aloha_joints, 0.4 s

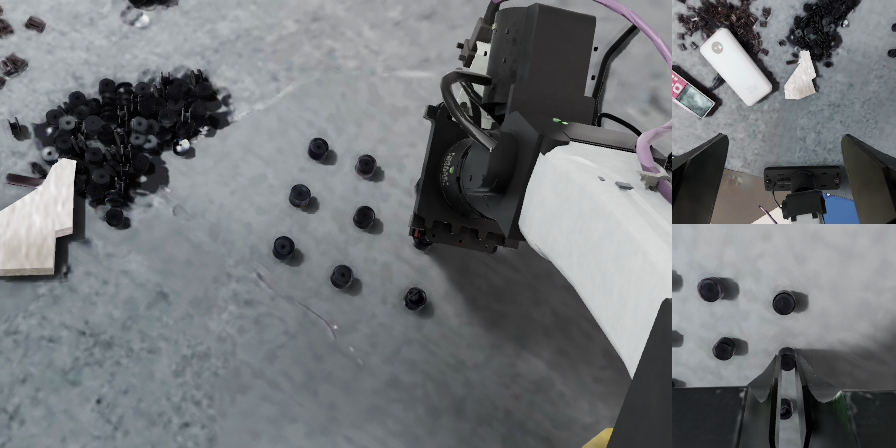R joints 11 101 59 -22 0 3, 364 -109 29, 44 9 -89, 15 -99 -3, 11. L joints 10 86 110 -86 6 10, 282 221 304, 47 -1 -88, -3 -100 0, 87. Camera -1 19 677, 46 -7 -89, 25 -94 21
[0.179, 1.503, 1.913, -1.502, 0.098, 0.183, 1.00, 0.184, 1.758, 1.033, -0.377, -0.005, 0.048, 0.12]

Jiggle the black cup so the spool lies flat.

[0.179, 1.503, 1.913, -1.502, 0.098, 0.183, 1.00, 0.200, 1.752, 1.028, -0.393, 0.001, 0.001, 0.05]
